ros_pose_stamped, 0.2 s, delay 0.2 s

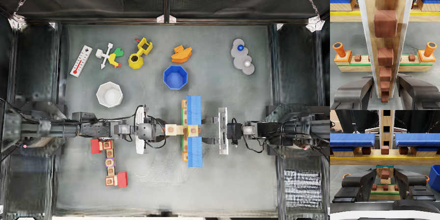R -3 -95 109, -1 98 -21, 100 2 1, 31. L -1 -1 78, 0 -86 -51, -100 0 0, 31. Camera -8 10 864, 10 -1 -100, 1 -100 1
right_pose: {position: {x: -0.0030, y: -0.0951, z: 0.1086}, orientation: {x: -0.542, y: -0.556, z: -0.445, w: 0.445}}
right_gripper: {position: 0.0309}
left_pose: {position: {x: -0.0010, y: -0.0008, z: 0.0779}, orientation: {x: 0.613, y: -0.614, z: 0.353, w: 0.350}}
left_gripper: {position: 0.0310}

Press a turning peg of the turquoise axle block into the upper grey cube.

right_pose: {position: {x: -0.0012, y: -0.0924, z: 0.1042}, orientation: {x: -0.546, y: -0.554, z: -0.446, w: 0.443}}
right_gripper: {position: 0.0179}
left_pose: {position: {x: -0.0008, y: -0.0009, z: 0.0779}, orientation: {x: 0.614, y: -0.613, z: 0.353, w: 0.350}}
left_gripper: {position: 0.0177}
